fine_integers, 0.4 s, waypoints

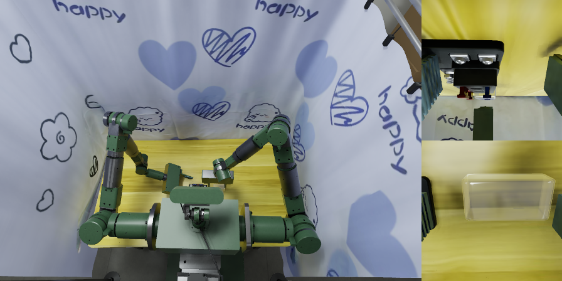R 269 -63 52, 0 1 -100, -1 -100 -1, 79. L 280 86 22, 0 -80 -60, 100 0 0, 66. Camera -158 -47 1252, 50 2 -86, 3 -100 -1
26880,-6276,5200,-31348,90,-42,7908,28006,8645,2183,16708,16667,-8344,6620

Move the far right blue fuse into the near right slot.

26916,592,6033,-31344,63,-82,7779,27995,8638,2195,16711,16667,-8323,6646
